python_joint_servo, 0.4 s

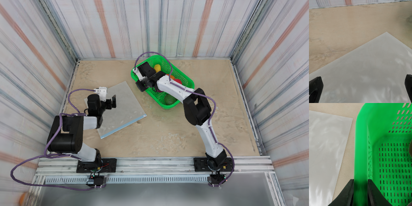R joints 40 131 112 -33 0 0, 454 82 101, 46 40 -79, 66 -76 0, 16. L joints -1 87 23 38 3 3, 385 286 77, 89 -7 -46, -9 -100 -1, 96. Camera -165 3 956, 49 0 -87, -1 -100 0
right.servo_j([0.705, 2.295, 1.958, -0.574, -0.007, -0.003])
right.gripper.move(0.016)
left.servo_j([-0.024, 1.526, 0.397, 0.662, 0.055, 0.046])
left.gripper.move(0.096)

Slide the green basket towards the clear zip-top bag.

right.servo_j([0.733, 2.367, 2.085, -0.670, 0.060, 0.081])
right.gripper.move(0.000)
